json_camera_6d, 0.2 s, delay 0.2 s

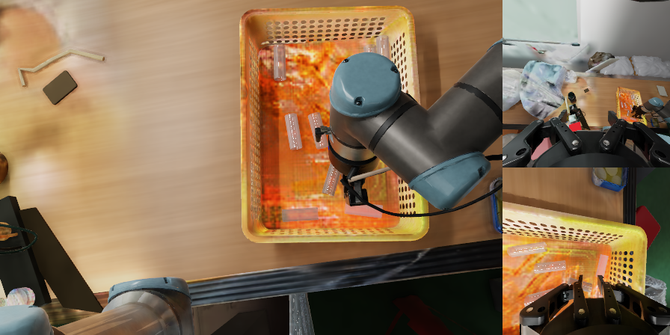R 163 25 847, 12 39 91, 5 92 -40, 35. L -470 76 264, 10 -33 94, 97 -17 -17, 88. Camera 906, -15 -15 -98
{"right": {"position": [0.163, 0.025, 0.847], "rotation": [0.992, -0.096, -0.085, 0.055, 0.916, -0.397], "gripper": 0.035}, "left": {"position": [-0.470, 0.076, 0.264], "rotation": [-0.215, -0.927, -0.307, 0.971, -0.171, -0.165], "gripper": 0.088}}

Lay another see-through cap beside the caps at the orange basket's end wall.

{"right": {"position": [0.160, 0.053, 0.841], "rotation": [0.981, 0.108, -0.164, -0.167, 0.897, -0.409], "gripper": 0.034}, "left": {"position": [-0.470, 0.076, 0.264], "rotation": [-0.215, -0.927, -0.307, 0.971, -0.171, -0.165], "gripper": 0.088}}
